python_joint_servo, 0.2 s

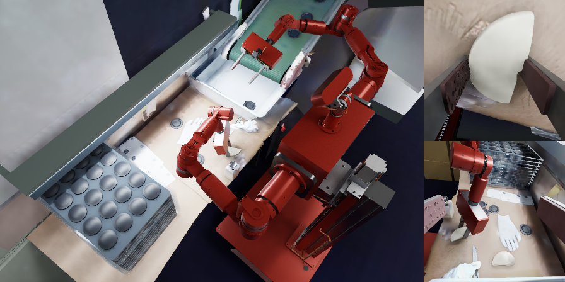R joints -6 50 16 -86 133 54 -63, 433 -109 354, 5 91 -41, 99 1 16, 94. L joints 1 97 18 -68 -113 69 -103, 348 54 14, -23 -15 -96, 56 -83 0, 48. Camera -89 661 1281, 36 -40 -85, -74 -67 0
right.servo_j([-0.104, 0.871, 0.276, -1.499, 2.316, 0.951, -1.105])
right.gripper.move(0.094)
left.servo_j([0.011, 1.696, 0.323, -1.185, -1.970, 1.199, -1.790])
left.gripper.move(0.048)

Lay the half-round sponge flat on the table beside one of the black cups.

left.servo_j([-0.003, 1.694, 0.316, -1.192, -1.977, 1.207, -1.795])
left.gripper.move(0.041)
